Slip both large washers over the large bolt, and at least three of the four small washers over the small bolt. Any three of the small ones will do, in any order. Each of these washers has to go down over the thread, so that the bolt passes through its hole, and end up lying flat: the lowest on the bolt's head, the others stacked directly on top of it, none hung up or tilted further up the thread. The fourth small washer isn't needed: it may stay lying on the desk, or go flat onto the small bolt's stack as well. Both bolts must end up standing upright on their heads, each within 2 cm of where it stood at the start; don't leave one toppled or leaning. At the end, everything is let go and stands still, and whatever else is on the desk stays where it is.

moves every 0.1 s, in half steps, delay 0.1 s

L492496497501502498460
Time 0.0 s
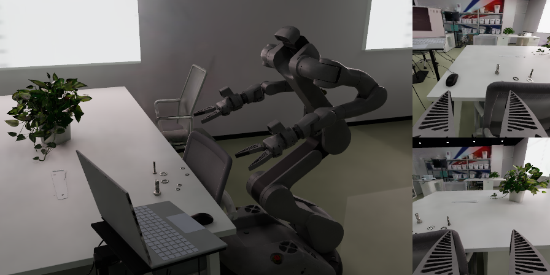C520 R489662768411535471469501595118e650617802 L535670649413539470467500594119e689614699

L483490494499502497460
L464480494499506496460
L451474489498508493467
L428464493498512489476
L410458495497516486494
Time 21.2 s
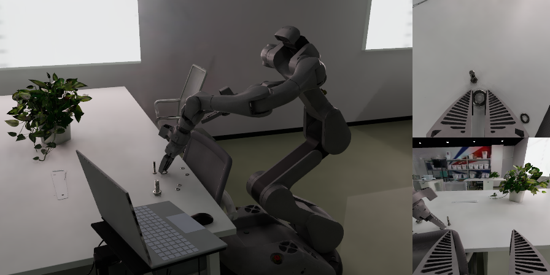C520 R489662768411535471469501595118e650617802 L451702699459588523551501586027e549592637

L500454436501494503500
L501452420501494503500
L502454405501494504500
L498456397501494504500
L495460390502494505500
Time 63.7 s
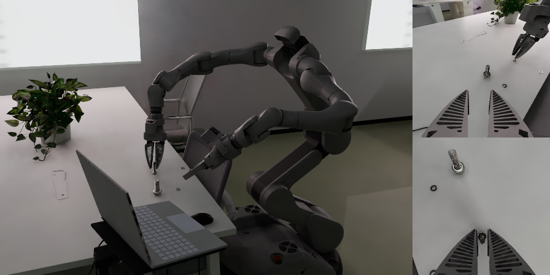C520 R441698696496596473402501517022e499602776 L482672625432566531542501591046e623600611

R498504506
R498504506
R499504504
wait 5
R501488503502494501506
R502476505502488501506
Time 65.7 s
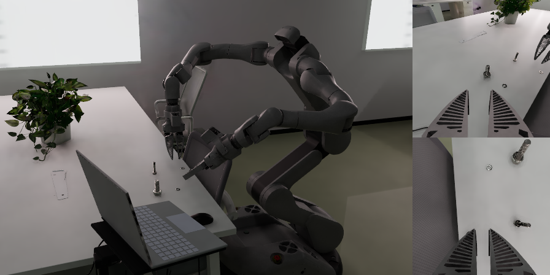C520 R466693709504598481403500476026e497594797 L482672625432566531542501591046e623600611

R538544512500488500500
R525536507500492500500
R511524504
R506516500500496500500
R503508497
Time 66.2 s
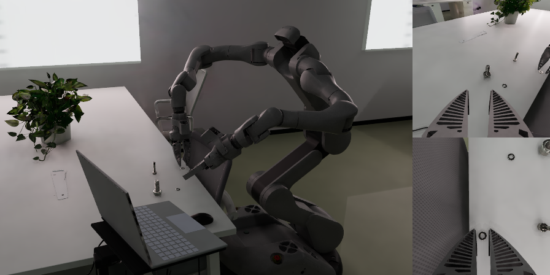C520 R473702712506598483405500469026e499597800 L482672625432566531542501591046e623600611

R501502496
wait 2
R501502498
R499506497
R498510499
R498510499
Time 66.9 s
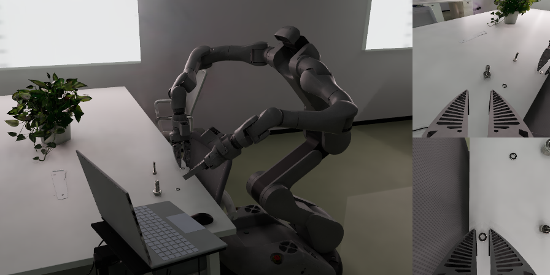C520 R473703712506598483405500468026e499598800 L482672625432566531542501591046e623600611

R498508499
R498506499
R498506499
R498504499
R499504497
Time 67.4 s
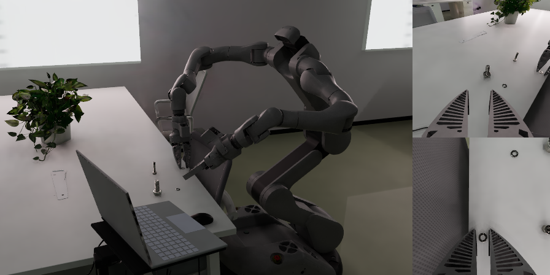C520 R473705712506598483405501468026e499599800 L482672625432566531542501591046e623600611

hold
hold
R500500500
hold
hold
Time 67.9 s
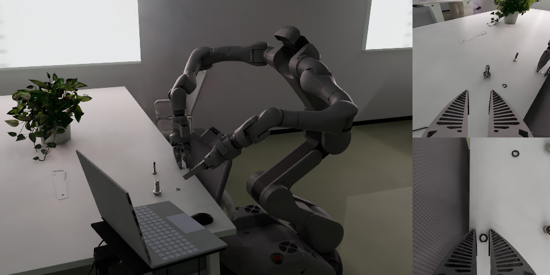C520 R474705712507598483406501467026e499599800 L482672625432566531542501591046e623600611

hold
hold
hold
hold
R498502499
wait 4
R498502499500500500495
R498502499500500500495
R500502500500500500495
R502502501500500500495
R502502501500500500495
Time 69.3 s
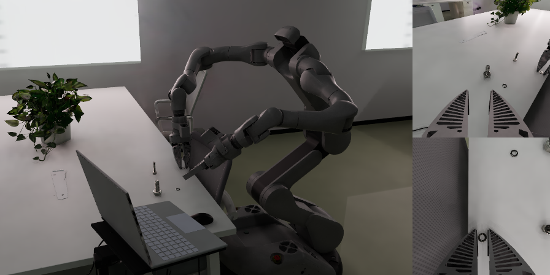C520 R473705712506598483405500468021e499599800 L482672625432566531542501591046e623600611

R502500501501500498495
R502500501501500498495
R503500499500500500495
R503500499500500500495
R500500500500500500495
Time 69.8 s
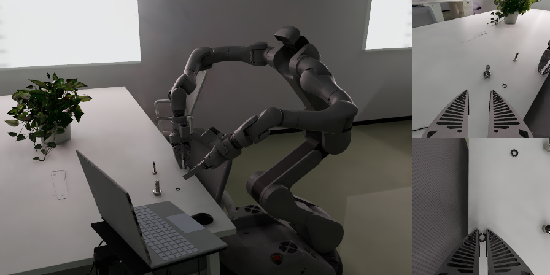C520 R473705712506598483405500468013e499599800 L482672625432566531542501591046e623600611

R500500500500500500495
R500500500500500500495
R500500500500500500508
hold
hold
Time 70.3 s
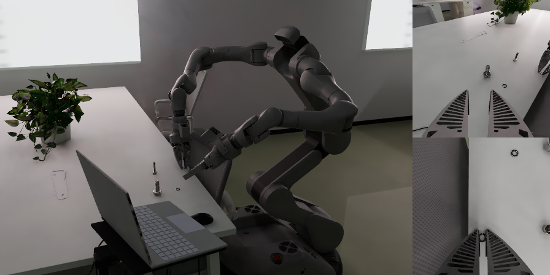C520 R473705712506598483405500468013e499599800 L482672625432566531542501591046e623600611

hold
R500494500498502499500
R498490499498504499500
R493478495494508498500
R487468493490512499500
R473462492487516500500
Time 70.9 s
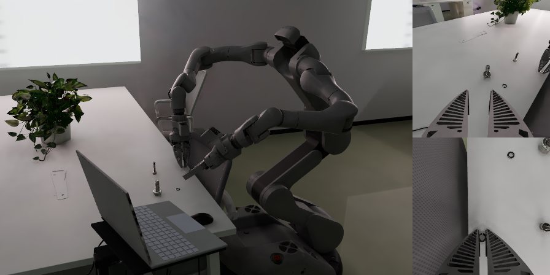C520 R473703712506598480404500471013e499599802 L482672625432566531542501591046e623600611

R462462493485518499500
R453464489485520499500
R446466489484522498500
R445470487484524498500
R443476486484524498500
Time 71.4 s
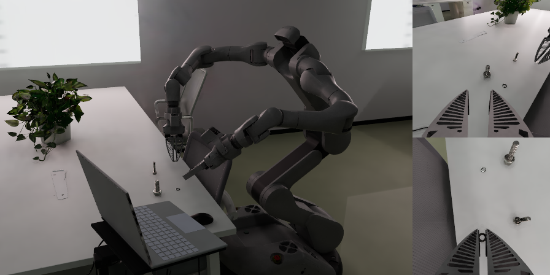C520 R462694710502595467401498487013e501599807 L482672625432566531542501591046e623600611

R441480485484522498500
R441480485482522498500e508528507
R447484483484520498500e508528503
R455498490488518498500
R462496487488516498500
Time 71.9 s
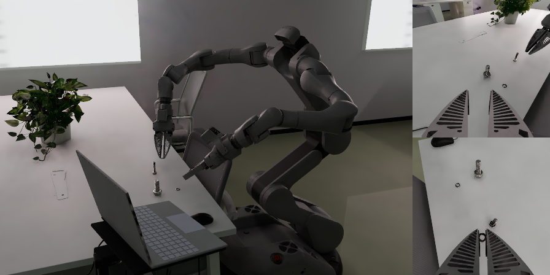C520 R448689706496589455400499506013e502604808 L482672625432566531542501591046e623600611

R466492482490514499500
R478496484492510499500
R483496481492506499500
R492498487494504500500
R496498488
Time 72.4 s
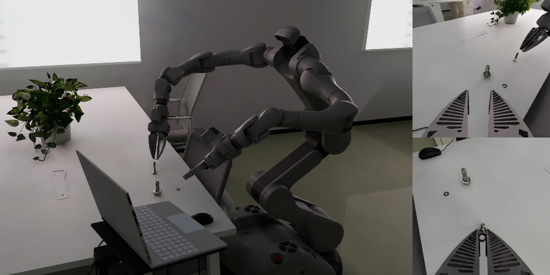C520 R442689703492586450401500516013e502606808 L482672625432566531542501591046e623600611

R499496491
R498494493
R498494493
R500494494
R500494494
R500496494
R501496496
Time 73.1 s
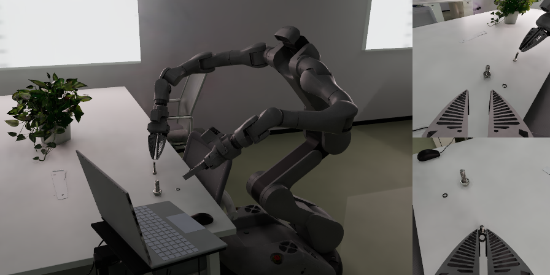C520 R442689702492586449401500516013e503607807 L482672625432566531542501591046e623600611

hold
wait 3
R499500497
R498500495
R496502492
R497502490
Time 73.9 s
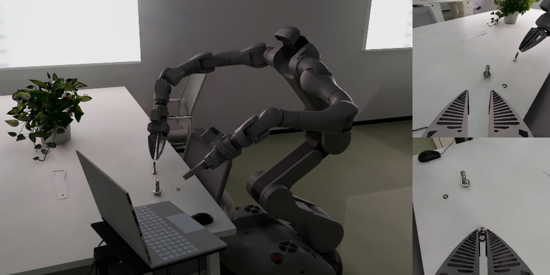C520 R442689701492585448401500516013e502607807 L482672625432566531542501591046e623600611

R498502489
R498502489
R497502490
R497502490
R497502490
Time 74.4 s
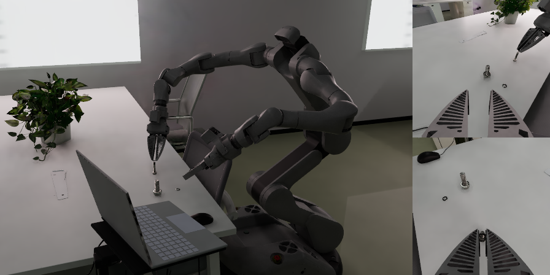C520 R441689699492585448401501516013e502607805 L482672625432566531542501591046e623600611

R496502492
R498502495
hold
hold
hold
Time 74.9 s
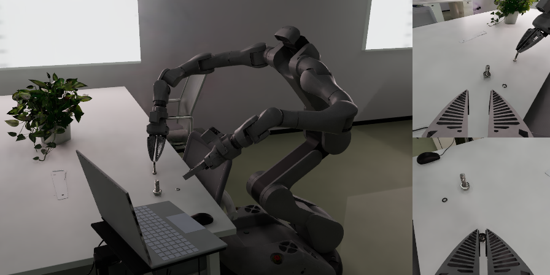C520 R441689697492585448401501516013e502607803 L482672625432566531542501591046e623600611

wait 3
R497502501
R498502499
R499502497
R499502497
R499502497
R499502496
R500502494
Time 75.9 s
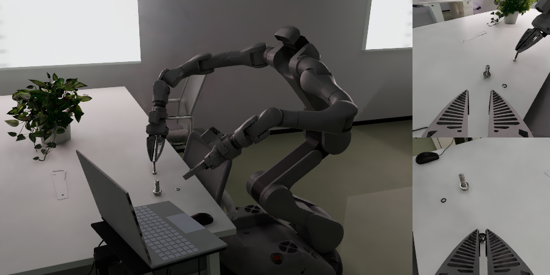C520 R441690697492585448401500516013e501607802 L482672625432566531542501591046e623600611

R499500496
hold
hold
hold
R500502500504502499500
R501502498506502500500
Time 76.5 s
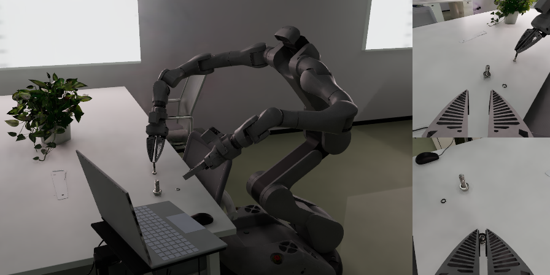C520 R441690696492585448401501516013e501607802 L482672625432566531542501591046e623600611

R499500496509500499500
R500502500513500498500
R500506500516500497500
R503506499518500496500
R500506500518500496500
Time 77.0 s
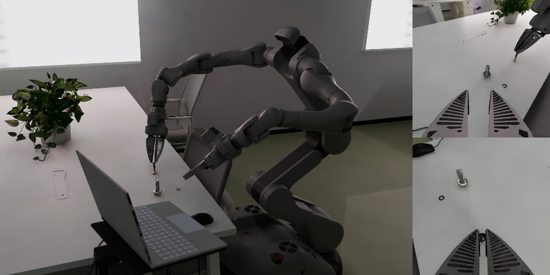C520 R440691696493590458402501517013e499605794 L482672625432566531542501591046e623600611

R501504498518500498500
R501506498513500498500
R503510499511498500500
R501510503509500499500
R501510503507500498500
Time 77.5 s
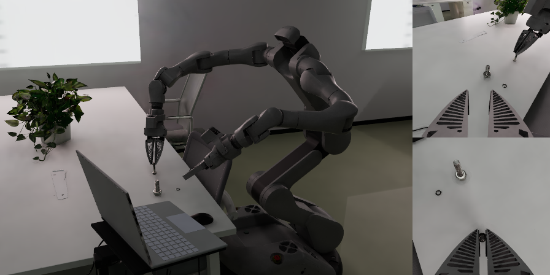C520 R441693696495595468401500517013e499602782 L482672625432566531542501591046e623600611

R499512504506500500500
R499514502506500500500
R501510503
R501510503
R501512504504500499500
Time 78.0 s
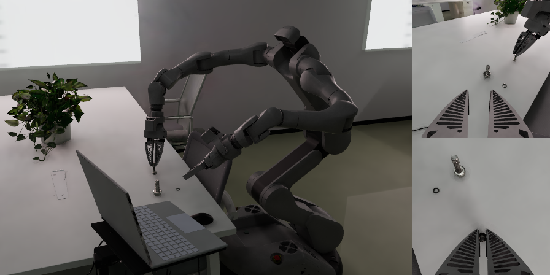C520 R440695696495596471402500517013e499602778 L482672625432566531542501591046e623600611

R502516505
R504512501
R501512503
R501516504
R503514503
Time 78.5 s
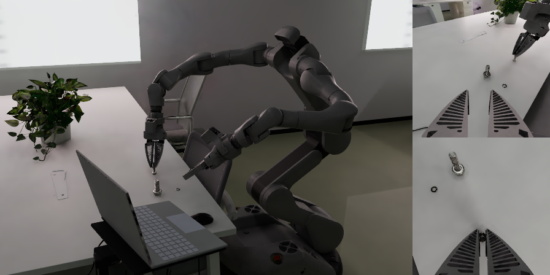C520 R440697696495596473402500517013e499602776 L482672625432566531542501591046e623600611

R502512505503500499514
R502508505503500499508
R503506503
R501506503
R501506503
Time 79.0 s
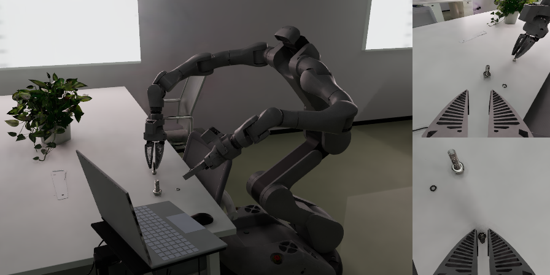C520 R440698696496596473402501517022e500603776 L482672625432566531542501591046e623600611

R501502503
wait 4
R501490503499500502506
R501480504497500501506
R499456508494500500505
R500438513489502500500
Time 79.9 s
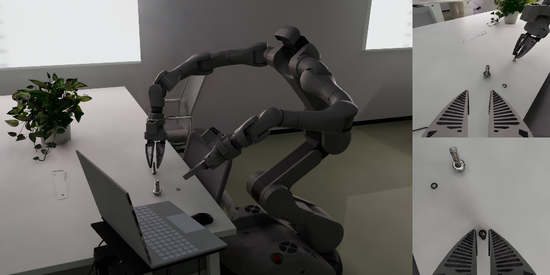C520 R441697698496596473401500516026e499602779 L482672625432566531542501591046e623600611

R501424526487502502500
R501418539489502502500
R500428542489502502500
R498438540489502502500
R498456535491502501500
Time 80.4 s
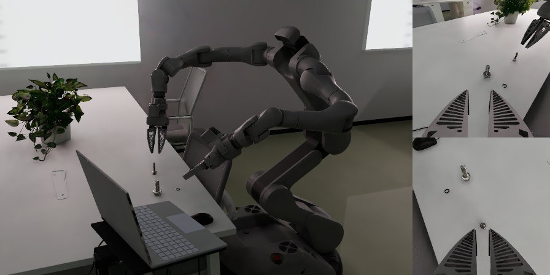C520 R443681704495593465401501516026e498597795 L482672625432566531542501591046e623600611

R499462527493502502500
R502474513
R498482506
R498488499
R499490497
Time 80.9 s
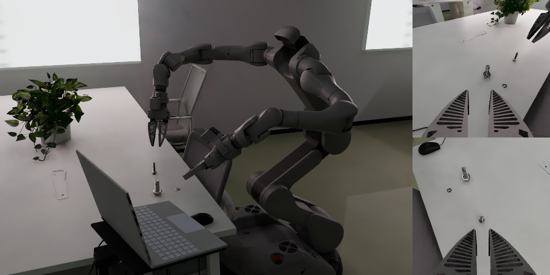C520 R443676710494592462401500517026e499595804 L482672625432566531542501591046e623600611

R501490496
R501490496
R499492496
R499492496
R499494497
R499496497
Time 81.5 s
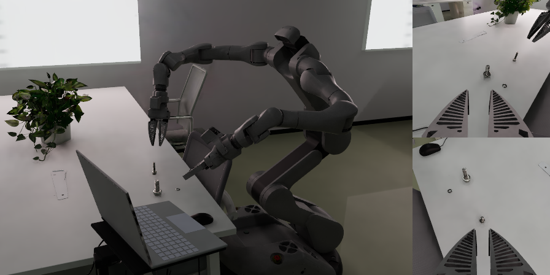C520 R443675710494592462401500517026e499595804 L482672625432566531542501591046e623600611

hold
hold
hold
hold
hold
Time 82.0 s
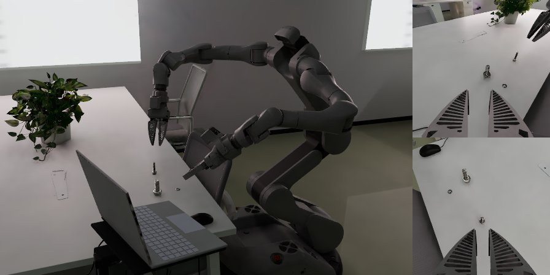C520 R443675710494592461401500517026e499595804 L482672625432566531542501591046e623600611

hold
hold
hold
hold
hold
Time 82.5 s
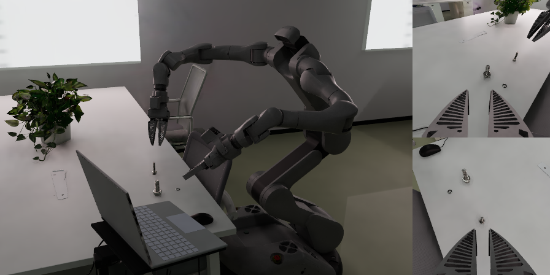C520 R443675710494592461402500517026e499595804 L482672625432566531542501591046e623600611

hold
hold
hold
hold
hold
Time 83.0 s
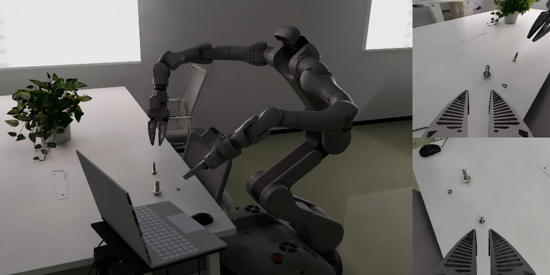C520 R443675709494592461402500517026e499595804 L482672625432566531542501591046e623600611

done
